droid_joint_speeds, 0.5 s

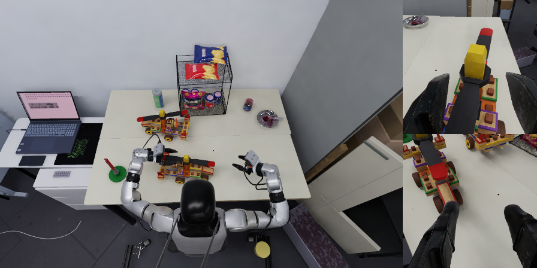R joints -12 -71 -23 -16 52 48 58, 282 -190 214, 50 73 -46, 82 -57 0, 41. L joints -47 63 -20 13 -51 17 -80, 305 114 212, 8 -96 -25, -100 -8 1, 54. Camera -157 8 1169, 53 -2 -85, -1 -100 2

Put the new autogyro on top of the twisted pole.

[0.00, 0.00, 0.00, 0.00, 0.00, 0.00, 0.00, 0.49, -0.08, -0.01, -0.17, 0.10, -0.07, -0.13, -0.02, 0.35]
